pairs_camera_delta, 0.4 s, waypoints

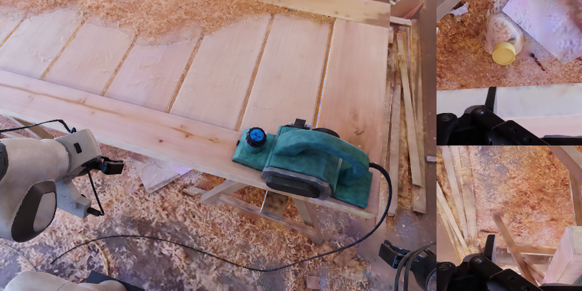R 422 233 669, 14 -6 99, -97 -22 13, 88. L -297 34 789, 15 1 99, -93 -33 15, 88. Camera 1557, 0 -45 -89

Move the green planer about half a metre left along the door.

R: position x=-12 y=-59 z=-54 rotation rx=+6.0 ry=-15.6 rz=-22.3 | L: position x=+115 y=-45 z=-58 rotation rx=-2.9 ry=+10.3 rz=+28.3
